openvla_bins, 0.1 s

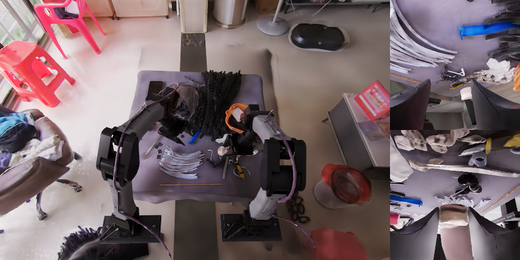R 134 90 896, -32 52 79, 11 85 -51, 37. L -43 36 900, 28 48 83, 53 -80 29, 51. Camera 886, -1 -51 -86

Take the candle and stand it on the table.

135 131 126 129 123 120 69 128 128 128 135 140 149 153
